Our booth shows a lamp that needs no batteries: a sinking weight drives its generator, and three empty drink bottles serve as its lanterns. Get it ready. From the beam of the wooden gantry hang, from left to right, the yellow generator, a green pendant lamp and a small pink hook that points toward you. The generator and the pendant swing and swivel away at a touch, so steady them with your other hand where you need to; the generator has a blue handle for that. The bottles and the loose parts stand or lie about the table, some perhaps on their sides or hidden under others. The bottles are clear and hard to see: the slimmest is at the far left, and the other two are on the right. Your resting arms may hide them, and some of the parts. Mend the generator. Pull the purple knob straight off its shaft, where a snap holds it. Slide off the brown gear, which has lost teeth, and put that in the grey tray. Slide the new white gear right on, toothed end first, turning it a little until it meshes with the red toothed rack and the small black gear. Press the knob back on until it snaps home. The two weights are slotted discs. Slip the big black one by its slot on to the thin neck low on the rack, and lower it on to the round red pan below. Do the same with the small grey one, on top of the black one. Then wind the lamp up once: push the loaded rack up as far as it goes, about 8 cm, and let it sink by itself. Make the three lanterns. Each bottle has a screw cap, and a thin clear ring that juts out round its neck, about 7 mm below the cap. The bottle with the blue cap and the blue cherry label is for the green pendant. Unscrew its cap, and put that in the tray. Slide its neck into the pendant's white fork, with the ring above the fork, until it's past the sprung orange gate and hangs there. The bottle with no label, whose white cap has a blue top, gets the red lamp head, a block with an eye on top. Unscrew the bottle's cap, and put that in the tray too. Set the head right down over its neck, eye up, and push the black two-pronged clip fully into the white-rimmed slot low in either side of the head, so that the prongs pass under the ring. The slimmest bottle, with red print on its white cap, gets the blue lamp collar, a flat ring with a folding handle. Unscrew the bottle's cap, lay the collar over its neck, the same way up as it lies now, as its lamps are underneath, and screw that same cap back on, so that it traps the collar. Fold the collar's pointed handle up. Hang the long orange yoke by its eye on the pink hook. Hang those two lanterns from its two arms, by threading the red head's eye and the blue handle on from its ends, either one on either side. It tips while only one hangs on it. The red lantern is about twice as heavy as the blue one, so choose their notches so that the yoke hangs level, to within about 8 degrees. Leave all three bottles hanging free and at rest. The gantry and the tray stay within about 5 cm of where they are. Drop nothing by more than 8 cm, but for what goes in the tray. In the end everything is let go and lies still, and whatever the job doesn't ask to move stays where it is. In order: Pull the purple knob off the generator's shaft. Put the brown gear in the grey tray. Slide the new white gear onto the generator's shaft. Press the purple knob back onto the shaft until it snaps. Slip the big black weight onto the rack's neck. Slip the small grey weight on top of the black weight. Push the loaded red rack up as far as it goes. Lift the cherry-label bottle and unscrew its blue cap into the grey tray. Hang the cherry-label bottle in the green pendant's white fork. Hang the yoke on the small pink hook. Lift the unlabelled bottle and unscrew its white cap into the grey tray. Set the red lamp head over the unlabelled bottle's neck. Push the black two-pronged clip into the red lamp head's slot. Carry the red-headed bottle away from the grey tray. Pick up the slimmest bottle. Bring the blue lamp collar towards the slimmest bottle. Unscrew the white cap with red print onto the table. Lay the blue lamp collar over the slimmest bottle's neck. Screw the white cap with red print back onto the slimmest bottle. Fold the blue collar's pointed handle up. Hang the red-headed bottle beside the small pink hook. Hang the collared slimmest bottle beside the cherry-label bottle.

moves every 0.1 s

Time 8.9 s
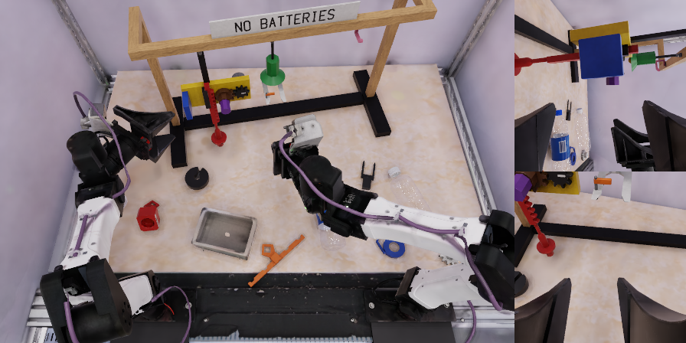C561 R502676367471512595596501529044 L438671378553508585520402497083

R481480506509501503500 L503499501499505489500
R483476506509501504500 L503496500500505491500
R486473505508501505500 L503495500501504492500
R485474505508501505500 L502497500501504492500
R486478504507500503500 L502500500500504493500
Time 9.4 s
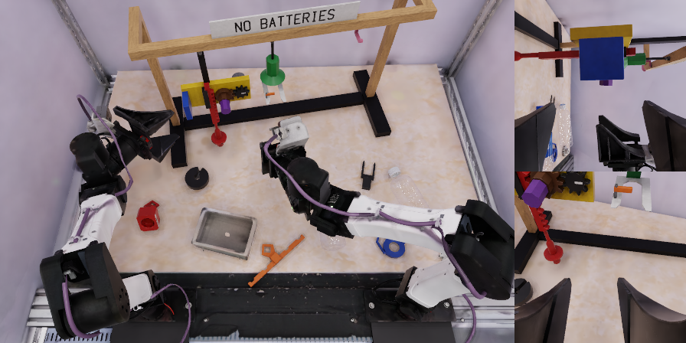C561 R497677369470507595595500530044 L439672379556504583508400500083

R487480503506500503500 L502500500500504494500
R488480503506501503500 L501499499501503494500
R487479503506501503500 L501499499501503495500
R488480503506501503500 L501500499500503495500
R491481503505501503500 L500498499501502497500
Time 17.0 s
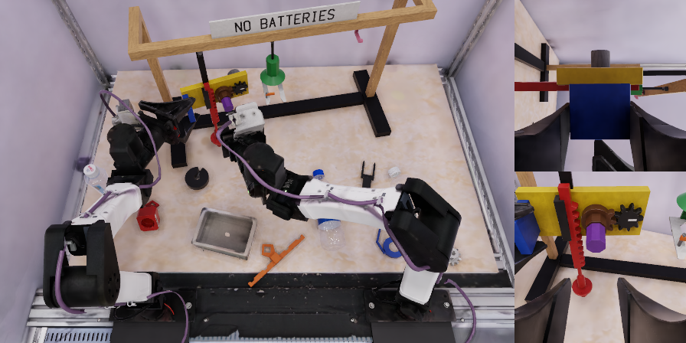C561 R476672378470500595595500530044 L450672391545500589500400500050

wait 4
R496499513
R493499523
R491501527
R493505528
R495507525
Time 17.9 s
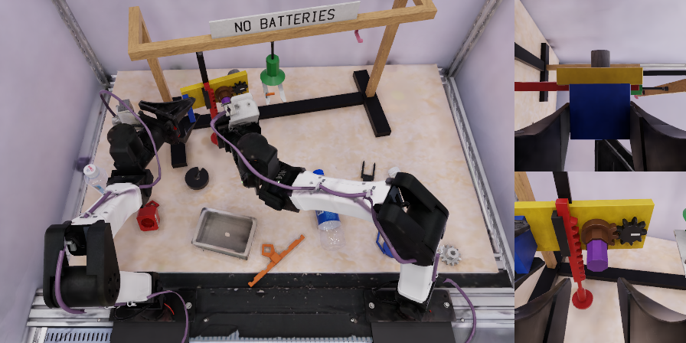C561 R473671384471499596596500529044 L450672391545500589500400500050

R494504521
R495502516
R496503513
R497503512
R497503513
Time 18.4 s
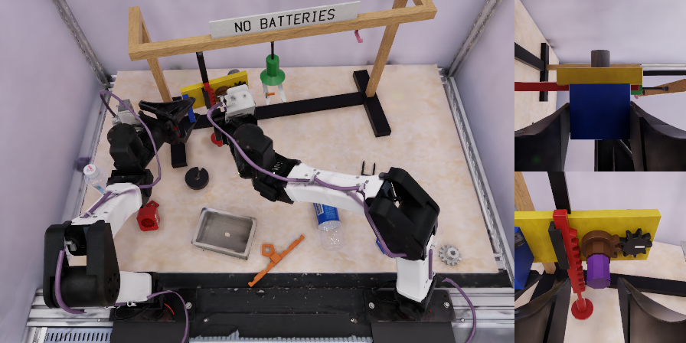C561 R471671389471499596596500529044 L450672391545500589500400500050

R497503514
R497504514
R497504512
R499504510
R500504507
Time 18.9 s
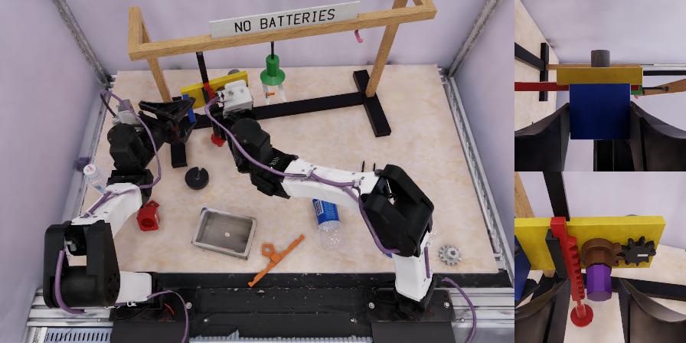C561 R470671392471499596596500529044 L450672391545500589500400500050

R500503506
R500503505
R500503505
R501503505
R500502503
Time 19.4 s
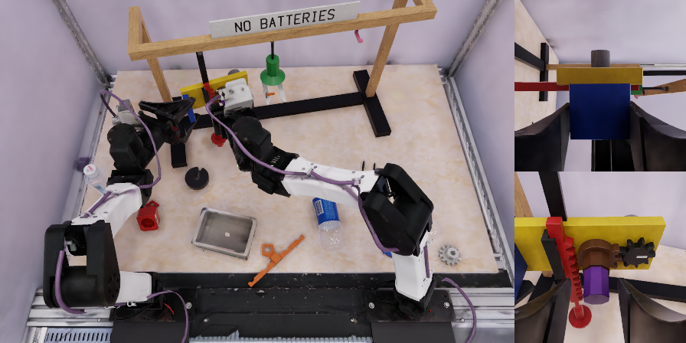C561 R471672393470500595595499530044 L450672391545500589500400500050

hold
hold
hold
hold
hold
R500500499501500500460
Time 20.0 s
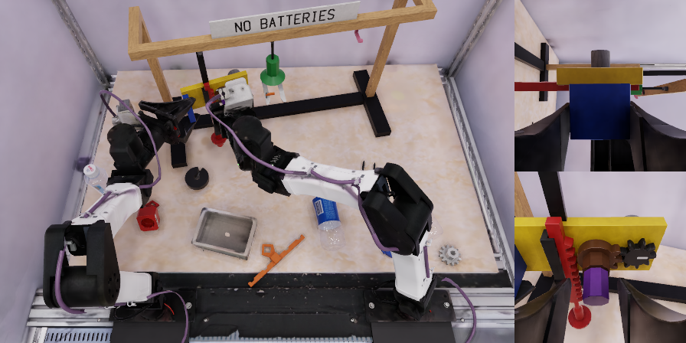C561 R471672394469500595595499531044 L450672391545500589500400500050

R500500499501500500460
R500500499501500500470
R499500499500500500480
R500500499500500500480
R500500500500500500480
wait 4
R504500489
R507501478
R508501479
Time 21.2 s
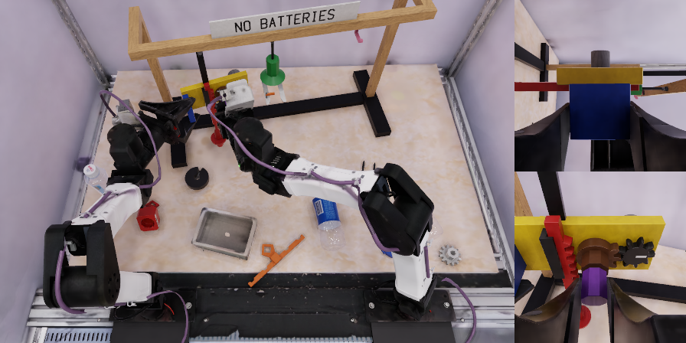C561 R471672392470499595595500530021 L450672391545500589499400501050

R510501473
R510502471
R511501471
R510498477
R512492482
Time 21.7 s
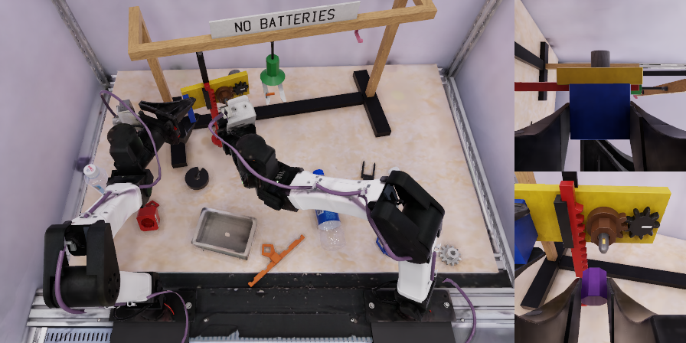C561 R472675384468502595595498532021 L450672391545500589499400501050

R513488486501503502490
R513488485501503502490
R511488484501502502490
R512489485501502502490
R512490485501502502490
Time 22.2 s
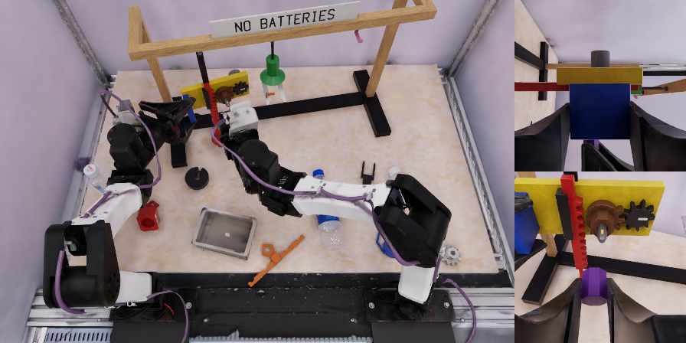C561 R474675381468502595595497532021 L450672391545500589499400501050

R512490486501502502490
R510489488501502502490
R509489491502502502490
R509489494502502502490
R509490494501502502490
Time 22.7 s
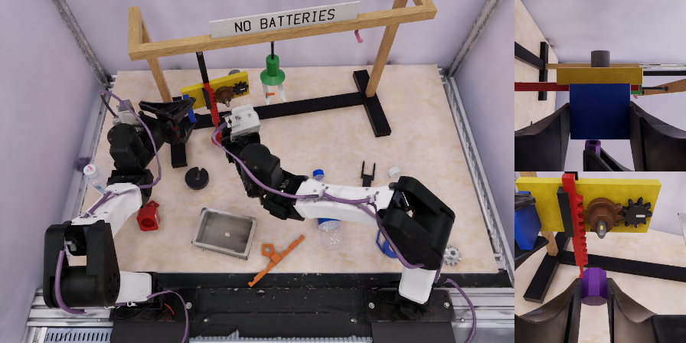C561 R474674379469501595595498531021 L450672391545500589499400501050

R509491494
R509491494
R507492495
R505495497
R502500499
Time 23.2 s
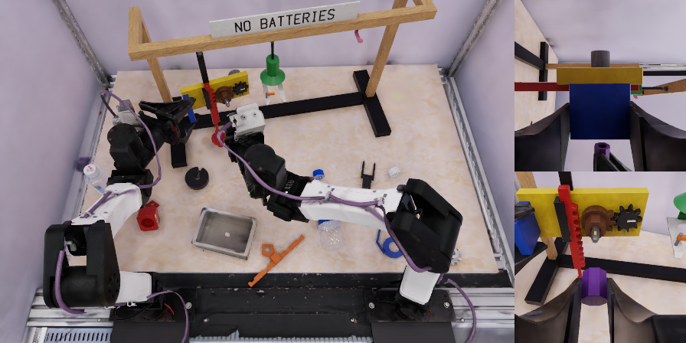C561 R476671377470499595595500530021 L450672391545500589499400501050

R500504500
R499504500
R499503500
R498503500
R499503500
R499502500
R499502500
R499502500
R499502500
R499502500
R499502500
R499502500
R499502500
R499502500
R499502500
R499502500
R503512490493499497490
R506522480485499494490
R510530471479499492490
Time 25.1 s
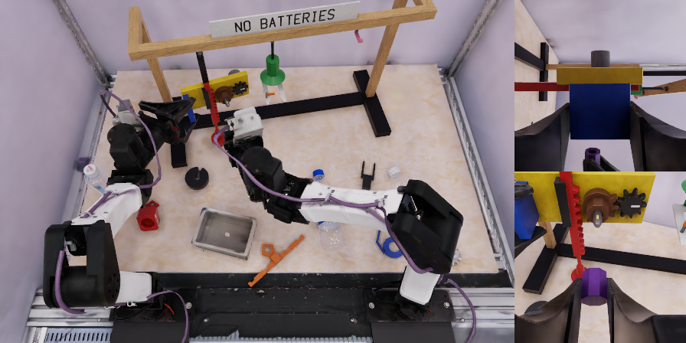C561 R476676374469508595595497531021 L450672391545500589500400501050

R515529466475500493490
R519526468474502494490
R519526470473503494490
R517524473473503494490
R516524473473502494490
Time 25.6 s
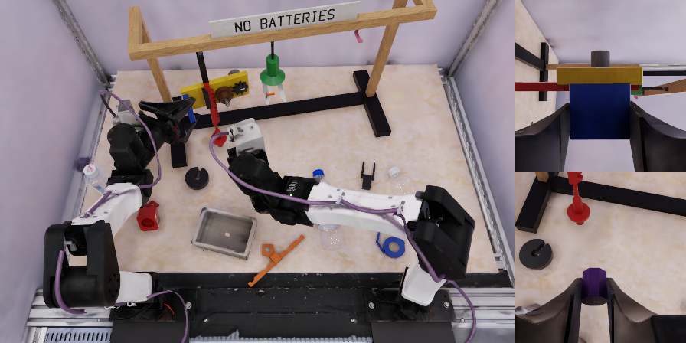C561 R480688364471536589594495533021 L450672391545500589500400501050

R517524474473502494490
R517526475472502494490
R517528478472502493490
R516531481472502492490
R517535485471502491490
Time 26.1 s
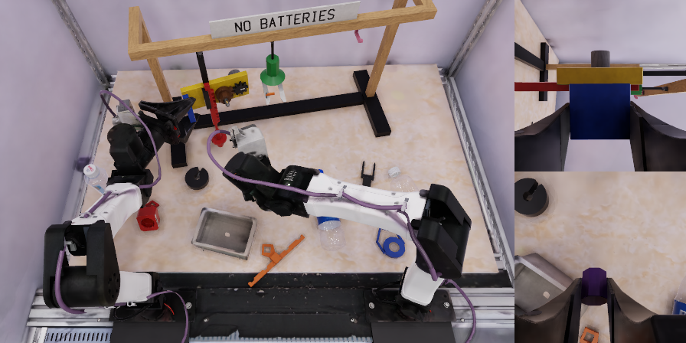C561 R485698354475566571593497536022 L450672391545500589500400501050

R519536487471503491490
R519533489471503491490
R517530489472503491490
R516528491472502492490
R516529493472502491490
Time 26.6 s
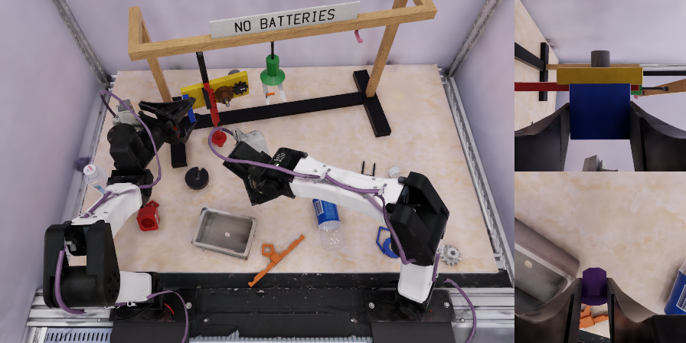C561 R489709351484586549593497536022 L450672391545500589500400501050

R518529495472502491490
R517527497472502491490
R518527499472501491490
R518525500472500490490
R518525501474499491490
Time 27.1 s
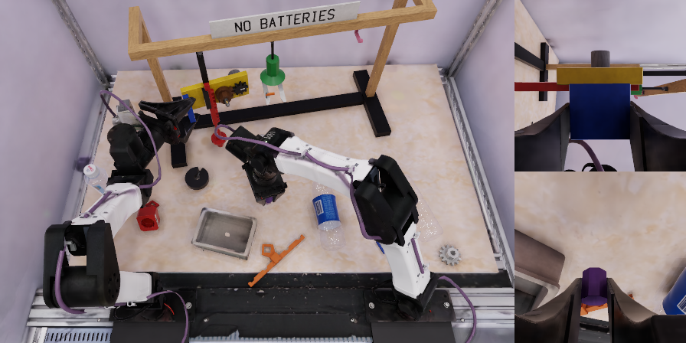C561 R494722352495598517594499534022 L450672391545500589500400501050

R517522499477499492490
R517518497480499493490
R514509496485499495490
R510506497490499496490
R508505497493500497490
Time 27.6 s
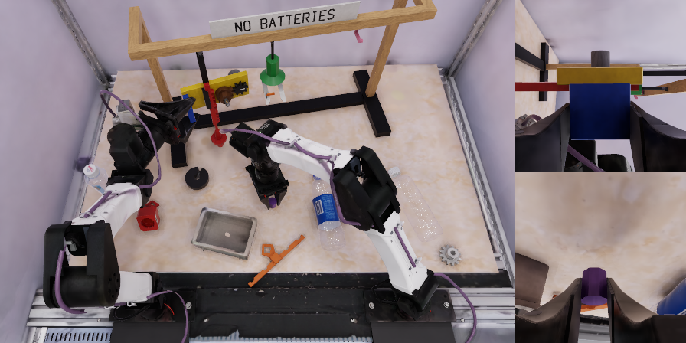C561 R497730353501600500594499535022 L450672391545500589500400501050

R507505498495500498490
R506507500496501498490
R506508501497501498490
R506510501497501498490
R507512501497501498490
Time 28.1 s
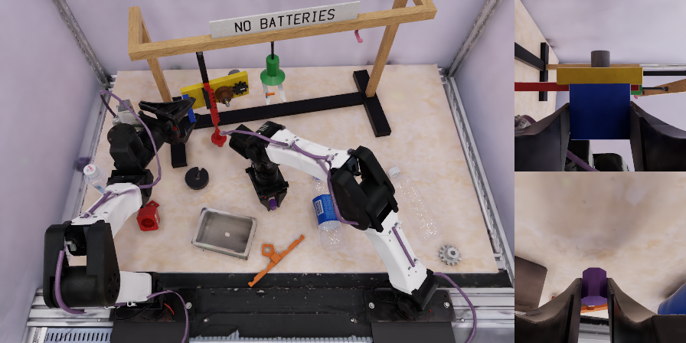C561 R497732352501600498593499536022 L450672391545500589500400501050

R508510500497501498490
R508508500496501498490
R508506500496502498490
R508505500496502498490
R508504500497502498490
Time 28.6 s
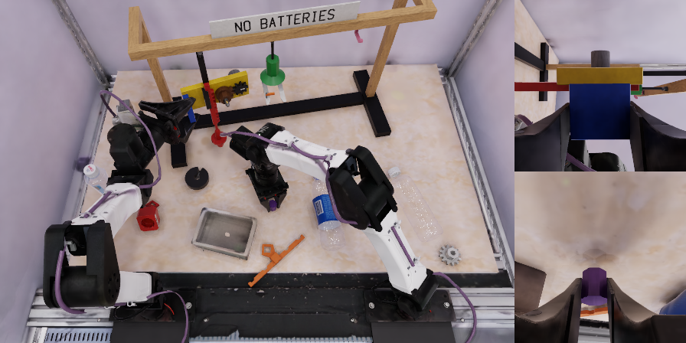C561 R497733352501600497593500536022 L450672391545500589500400501050

R508503500497502498490
R507503500498501498490
R505503499
R503502498
R502500497
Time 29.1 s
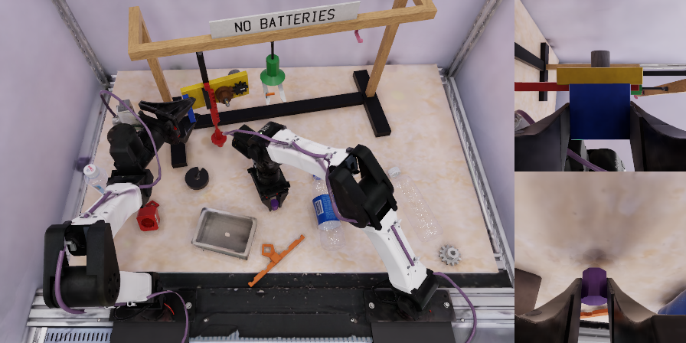C561 R498734353502600496594500534022 L450672391545500589500400501050

R502500497
R502500498
R502500497
R501499498
hold
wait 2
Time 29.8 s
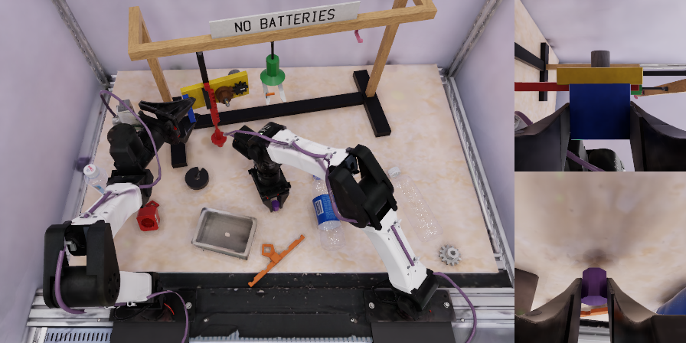C561 R499734352503600495594499535022 L450672391545500589500400501050

hold
R500502501
R499505501
R499505501
R498508501
R498510503
R498509503
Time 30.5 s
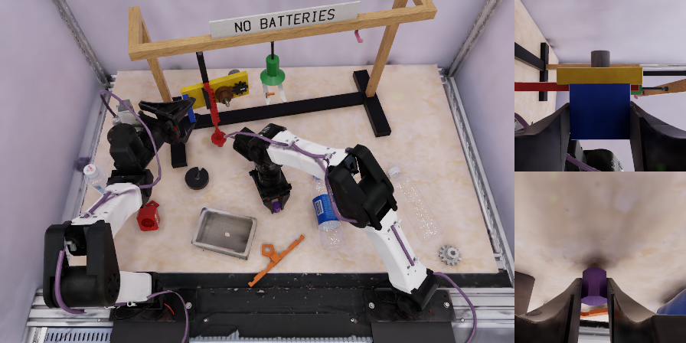C561 R499735352504600495594499535022 L450672391545500589500400501050

R497510504
R496511504
R496510504
R496512503
R496513503
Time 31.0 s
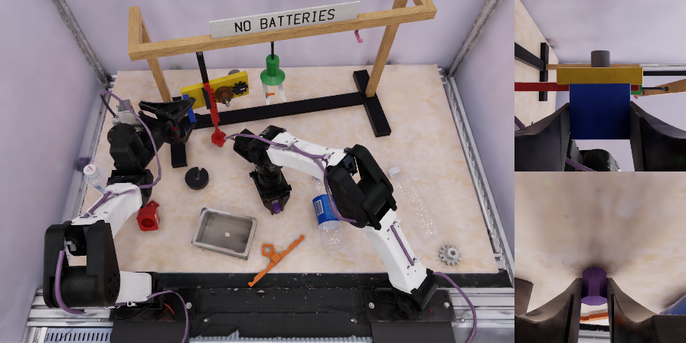C561 R499737352504600495594499535022 L450672391545500589500400501050

R500500500500500500490
hold
R500499500
R499499501
R498498502
R499497502
R498497502
R498497502501500501522
R497497502501500501522
R497497503501500501520
R497497503
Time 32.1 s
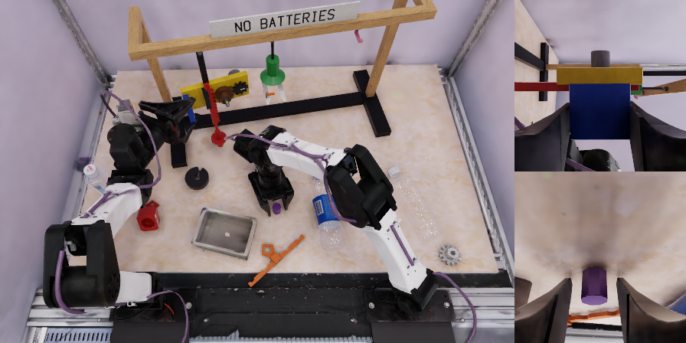C561 R500737351504600494594498535042 L450672391545500589500400501050

R497497503
R497497503
R497497503
R498498503
hold
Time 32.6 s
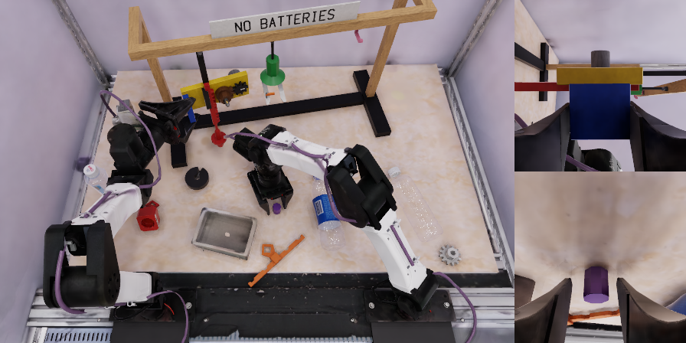C561 R499736352503600495594499535042 L450672391545500589500400501050

hold
hold
hold
R500487500
R500472500
R497459499506500502500
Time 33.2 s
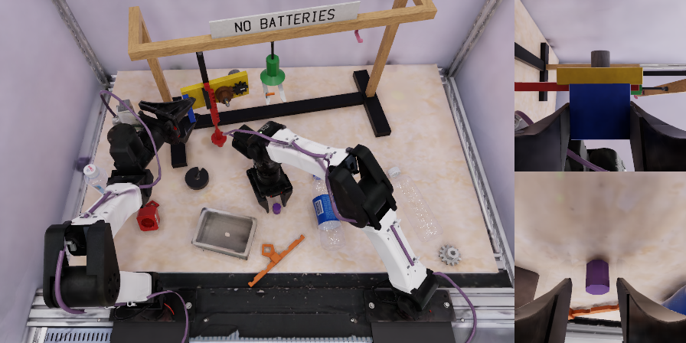C561 R498732353503600496594499535042 L450672391545500589500400501050

R496452495511500504500
R495453491517501506500
R492451490523501508500
R488456492526502510500
R485463498528504511500
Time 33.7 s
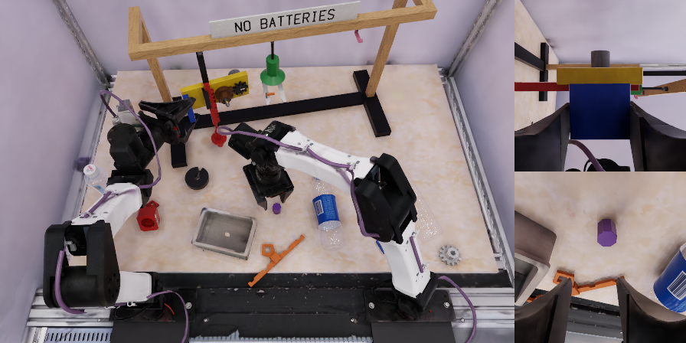C561 R497719349497600510593499538042 L450672391545500589500400501050

R484468505529505511500
R484469509530506512500
R483467513531506513500
R483464515532506514500
R482461519532506515500
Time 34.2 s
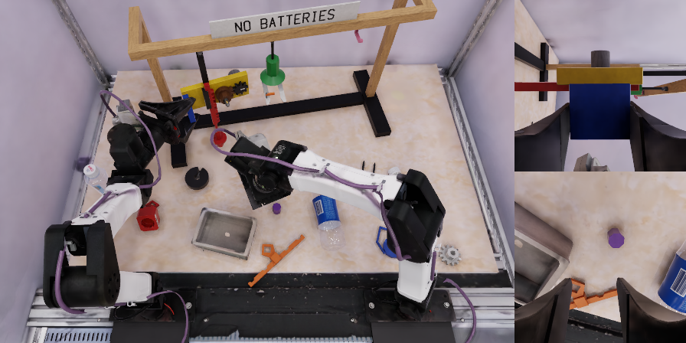C561 R492709347487591540592496538042 L450672391545500589500400501050

R482460521532506515500
R482459523532506515500
R483458524532506515500
R483456525532506516500
R484454527533505516500
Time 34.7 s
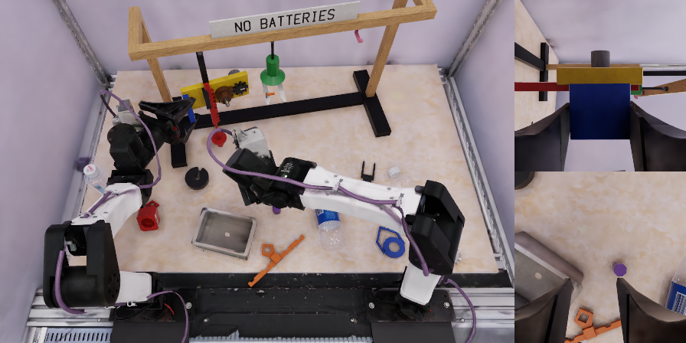C561 R487700352478572566593496535042 L450672391545500589500400501050

R484452528533504516500
R484450530533504516500
R484448531533504516500
R485446532533504517500
R486444534533504517500
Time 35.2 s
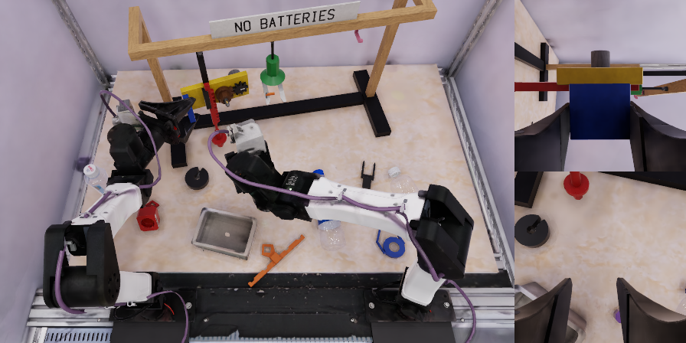C561 R482691362472546584594494534042 L450672391545500589500400501050

R487442535534504518500
R488439537534504519500
R490441538533504518500
R492454536526504515500
R496468531519504511500
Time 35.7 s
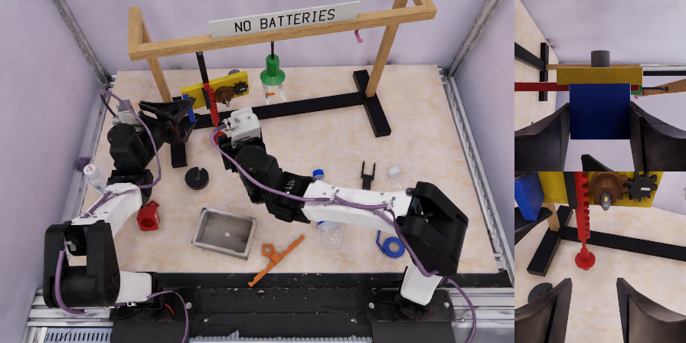C561 R475677373467513594594496533042 L450672391545500589500400501050

R498478523513503508500
R498480517509502508500
R497479514508501508500
R496479513507501508500
R496478513507501509500
